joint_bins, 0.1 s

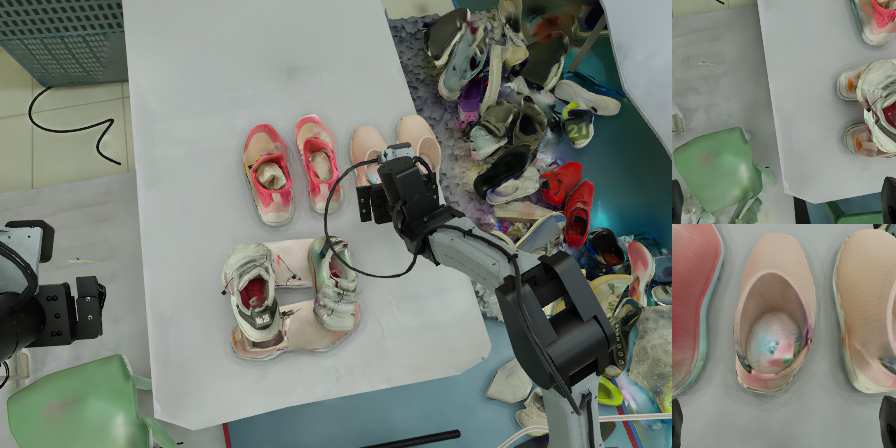R joints 25 129 83 -2 12 13, 518 -102 120, 67 9 -73, 13 -99 0, 98. L joints 12 75 96 -82 5 12, 272 354 417, 48 2 -88, -1 -100 -2, 97. Camera 98 32 1052, 35 -3 -93, -7 -100 0

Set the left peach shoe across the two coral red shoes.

128 128 128 128 128 128 255 128 128 128 128 128 128 255
